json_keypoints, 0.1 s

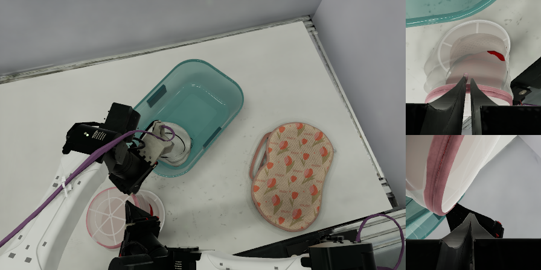R 225 155 148, 66 48 -58, 5 74 67, 0. L 274 138 118, -12 -17 -98, -83 -52 19, 9. Camera 141 -3 792, 32 -8 -94, -25 -97 0
{"right": {"points": [146.6, 97.5, 217.4, 224.8, 147.9, 140.9, 225.8, 162.7, 154.4]}, "left": {"points": [287.6, 159.2, 235.5, 261.6, 131.0, 120.9, 285.4, 146.0, 115.4]}}

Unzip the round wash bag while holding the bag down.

{"right": {"points": [146.8, 96.7, 208.8, 224.8, 146.8, 132.1, 225.9, 161.6, 145.4]}, "left": {"points": [298.7, 153.3, 238.7, 284.3, 121.2, 123.6, 301.1, 131.5, 120.3]}}
